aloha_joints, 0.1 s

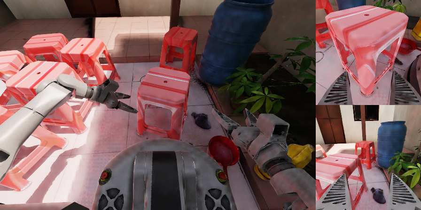R joints -124 5 10 -163 7 -19 8, 350 -266 468, 94 0 -33, 0 -100 -2, 119. L joints 41 50 14 -98 -14 32 -59, 524 176 303, 31 -64 -70, -89 -46 3, 119. Base. Head 0 50. Camera 40 26 881, 64 0 -77, 0 -100 0
[0.715, 0.868, 0.253, -1.711, -0.251, 0.552, -1.032, 0.99, -2.157, 0.081, 0.180, -2.843, 0.128, -0.330, 0.133, 0.99, 0.000, 0.000, 0.000, 0.000, 0.879]

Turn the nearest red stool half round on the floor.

[0.636, 0.857, 0.311, -1.644, -0.218, 0.508, -1.067, 0.99, -2.157, 0.081, 0.180, -2.843, 0.128, -0.330, 0.133, 0.99, 0.000, 0.000, 0.000, 0.000, 0.880]
